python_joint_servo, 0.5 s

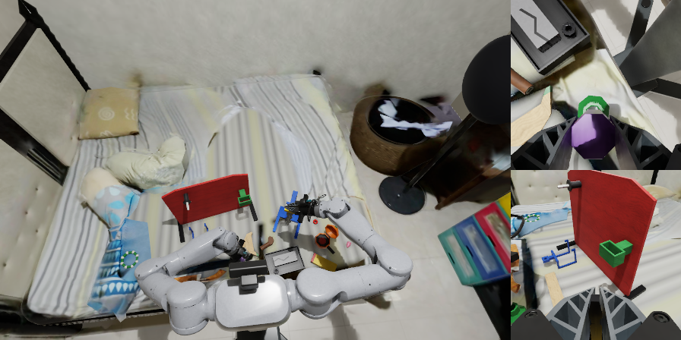R joints -25 -7 1 -101 63 -3 42, 413 -197 376, 37 81 -46, 91 -41 1, 3. L joints 51 -46 -16 -114 15 33 -71, 236 44 185, -15 -27 -95, -88 48 0, 28. Camera -106 -20 1524, 55 -4 -84, -10 -99 -2
right.servo_j([-0.433, -0.118, 0.020, -1.755, 1.095, -0.058, 0.736])
right.gripper.move(0.003)
left.servo_j([0.896, -0.796, -0.287, -1.982, 0.259, 0.568, -1.232])
left.gripper.move(0.028)

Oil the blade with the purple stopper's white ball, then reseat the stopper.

right.servo_j([-0.419, -0.232, 0.030, -1.563, 1.127, -0.052, 0.825])
right.gripper.move(0.000)
left.servo_j([0.955, -0.842, -0.247, -1.851, 0.290, 0.472, -1.134])
left.gripper.move(0.000)
